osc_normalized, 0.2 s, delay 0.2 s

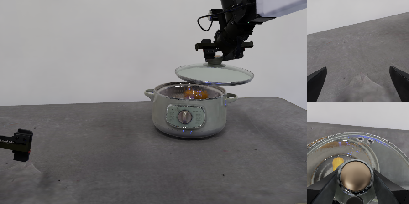R 484 -237 243, 81 7 -58, 9 -100 0, 45. L 238 290 127, 97 -6 -24, -10 -98 -17, 88. Camera -335 34 365, 95 -10 -29, -10 -99 0

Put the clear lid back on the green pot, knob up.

[0.144, 0.127, -0.066, 0.009, -0.019, 0.064, 1.00, 0.000, 0.000, 0.000, 0.000, 0.000, 0.000, -1.00]
